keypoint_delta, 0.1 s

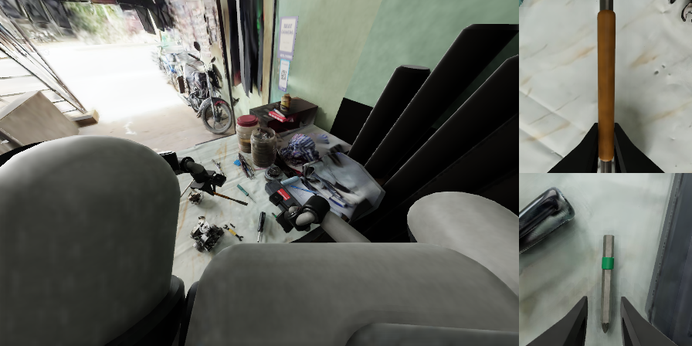R 99 587 292, -26 91 33, 73 -3 68, 25. L -207 531 392, 26 96 -9, -36 1 -93, 11. Base. Camera 616, 0 72 70, 100 -1 0

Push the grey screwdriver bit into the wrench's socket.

R499506499497500496503500502 L500500500504500510497500490 B500500500
